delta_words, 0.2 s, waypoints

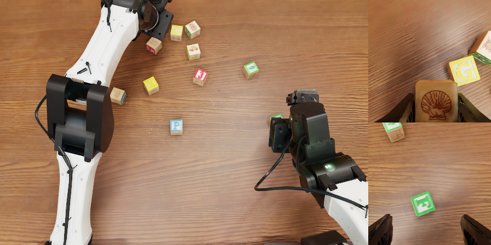R 235 791 261, 3 77 64, 100 -2 -2, 61. L -60 817 532, 21 89 41, 90 -1 -43, 30. Camera 893, 0 95 31, 100 0 0

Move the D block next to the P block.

R right 3 up 15 away 7 ccw 2 tipleft 1 open 1 L right 18 up 19 near 36 tipaway 2 cw 5 tipright 1 close 12
